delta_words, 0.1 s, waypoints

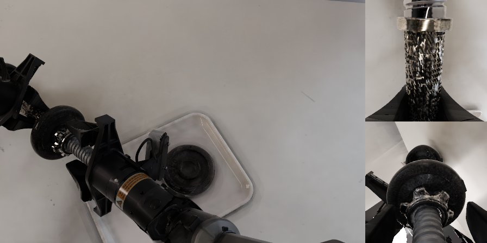R -164 548 258, -72 29 63, -12 84 -53, 68. L -244 584 333, 43 90 11, 54 -35 77, 23. Camera 647, 0 88 48, 100 0 0

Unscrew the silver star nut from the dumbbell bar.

R left 2 up 4 away 2 tipnear 1 ccw 1 tipleft 1 close 1 L right 0 tipaway 0 close 23
